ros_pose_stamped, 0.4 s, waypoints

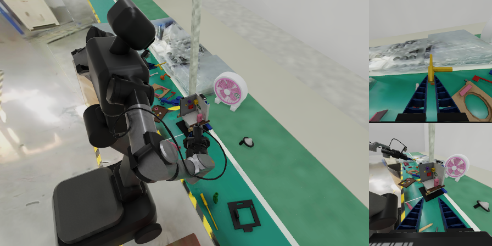R 260 -236 196, 39 86 -33, 92 -40 3, 37. L 322 514 131, 93 7 -37, 3 -99 -12, 15. Camera -130 -892 1081, 31 62 -73, 90 -43 1
right_pose: {position: {x: 0.2605, y: -0.2356, z: 0.1962}, orientation: {x: -0.679, y: -0.453, z: -0.490, w: 0.307}}
right_gripper: {position: 0.0373}
left_pose: {position: {x: 0.3224, y: 0.5139, z: 0.1310}, orientation: {x: -0.826, y: 0.021, z: -0.560, w: 0.057}}
left_gripper: {position: 0.0147}

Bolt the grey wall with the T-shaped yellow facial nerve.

right_pose: {position: {x: 0.2605, y: -0.2358, z: 0.1961}, orientation: {x: -0.679, y: -0.453, z: -0.490, w: 0.307}}
right_gripper: {position: 0.0378}
left_pose: {position: {x: 0.3403, y: 0.4100, z: 0.1488}, orientation: {x: -0.761, y: 0.257, z: -0.595, w: -0.019}}
left_gripper: {position: 0.0000}
